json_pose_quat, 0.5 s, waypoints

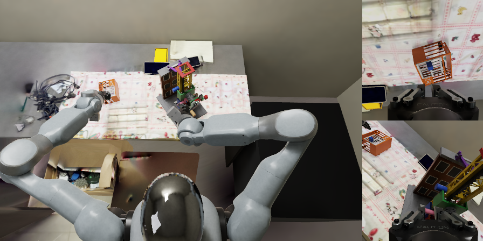R 532 -10 254, 74 15 -65, 52 -74 42, 18. L 684 379 155, 69 3 -72, 4 100 8, 14. Camera -1 -19 1221, 43 -1 -90, -2 -100 0
{"right": {"position": [0.532, -0.010, 0.254], "rotation": [0.082, 0.838, 0.352, 0.409], "gripper": 0.018}, "left": {"position": [0.684, 0.379, 0.155], "rotation": [0.371, 0.034, 0.927, 0.030], "gripper": 0.014}}

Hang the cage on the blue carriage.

{"right": {"gripper": 0.019}, "left": {"position": [0.711, 0.454, 0.076], "rotation": [0.263, -0.108, 0.958, -0.026], "gripper": 0.013}}
